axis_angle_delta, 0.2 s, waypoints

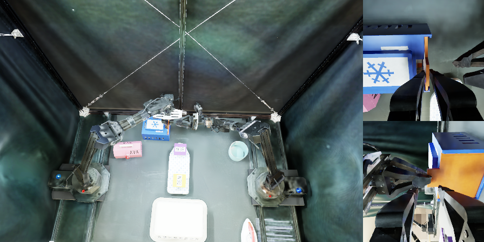R 318 13 112, -3 100 1, 0 1 -100, 27. L 310 66 114, 1 -2 -100, 0 -100 2, 4. Camera -220 6 1255, 43 -1 -90, 2 -100 2

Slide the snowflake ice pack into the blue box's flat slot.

right position: 0.0 0.0 0.0; rotation: 0.74 0.10 -0.66 0.1; gripper: 2.6
left position: 0.7 0.5 0.0; rotation: 0.14 0.08 0.99 1.5; gripper: 0.0
